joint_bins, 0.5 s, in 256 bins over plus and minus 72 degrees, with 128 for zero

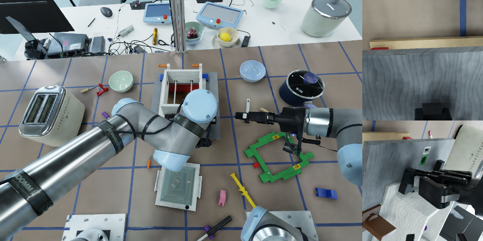R joints 57 -112 131 -88 -28 -232, 420 -200 286, 34 83 -44, -29 54 79, 38. L joints -126 -105 -103 -48 99 151, 451 -62 175, 29 -2 -96, 7 100 -1, 18. Camera 182 -28 795, 41 4 -91, -2 -100 -6

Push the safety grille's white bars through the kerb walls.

128 128 128 128 128 128 110 128 127 129 128 128 128 0
